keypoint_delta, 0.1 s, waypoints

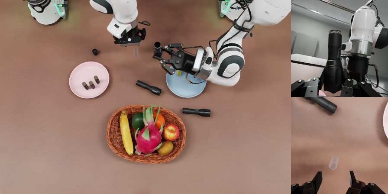R -80 925 592, 2 100 3, -100 2 -9, 58. L 34 805 471, -93 -27 23, 29 -20 94, 38. Camera 1050, -2 94 33, 100 2 0

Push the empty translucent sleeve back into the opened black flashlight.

R513516503493502499495498489 L500500500489507465511493536
